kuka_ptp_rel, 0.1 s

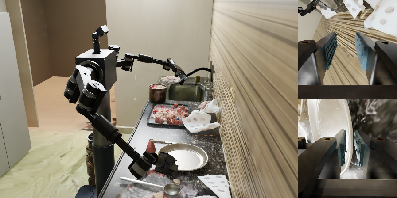R joints -28 29 -33 155 80 -25, 528 -520 43, 30 72 -63, -24 -58 -78, 13. L joints 15 25 -48 7 -83 74, 579 409 270, 36 -90 -22, 78 43 -46, 28. Camera 522 -1713 857, -10 93 -34, 99 11 0

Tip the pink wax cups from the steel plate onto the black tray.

R: PTP_REL {A1 1.54, A2 -1.29, A3 -0.26, A4 -0.83, A5 1.48, A6 0.74}
R: GRIP(13.7)
L: GRIP(30.3)
